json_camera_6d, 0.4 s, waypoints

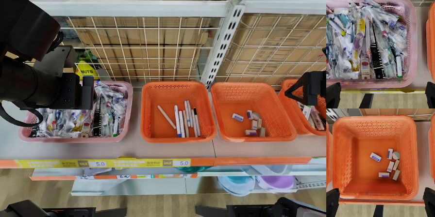R 354 -37 363, -7 4 100, 100 1 7, 89. L -213 -26 357, -2 9 100, 100 0 2, 88. Camera 553, 1 -53 -85
{"right": {"position": [0.354, -0.037, 0.363], "rotation": [0.009, -0.999, 0.038, 0.998, 0.012, 0.070], "gripper": 0.089}, "left": {"position": [-0.213, -0.026, 0.357], "rotation": [-0.006, -0.996, 0.088, 1.000, -0.004, 0.018], "gripper": 0.088}}

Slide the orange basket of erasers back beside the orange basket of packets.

{"right": {"position": [0.359, -0.037, 0.366], "rotation": [0.012, -0.999, 0.047, 0.999, 0.014, 0.038], "gripper": 0.089}, "left": {"position": [-0.214, -0.024, 0.355], "rotation": [-0.004, -0.996, 0.091, 1.000, -0.002, 0.023], "gripper": 0.089}}
